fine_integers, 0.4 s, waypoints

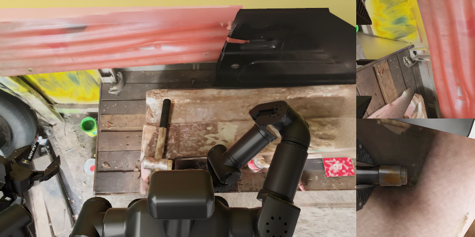R 224 -101 22, 31 20 -93, 93 14 34, 32. L 266 454 301, 76 -30 -58, -36 -93 1, 108. Camera 11 1 1297, 34 -1 -94, -3 -100 0
22402,-10064,2246,19084,22837,5437,3232,26648,45411,30147,26042,-4783,13415,10780

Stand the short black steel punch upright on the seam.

21237,-11963,3707,19314,23099,5075,0,26648,45411,30147,26042,-4783,13415,10780
